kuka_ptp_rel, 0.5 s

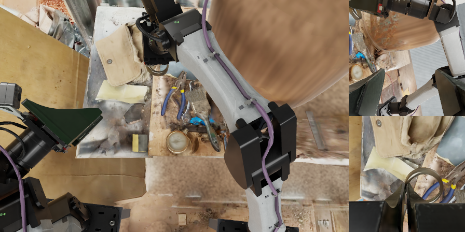R joints 34 126 117 -49 -8 22, 408 99 143, 34 41 -85, 31 -90 -31, 3. L joints 36 25 24 -1 70 -70, 203 166 282, 82 -57 -2, -16 -25 95, 78. Camera 55 1 778, 32 2 -95, 11 -99 1

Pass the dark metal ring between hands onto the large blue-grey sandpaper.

R: PTP_REL {A1 -1.19, A2 7.17, A3 5.07, A4 1.66, A5 5.86, A6 -5.78}
R: GRIP(0.0)
L: PTP_REL {A1 2.81, A2 3.12, A3 2.51, A4 -12.19, A5 0.33, A6 3.22}
L: GRIP(78.3)
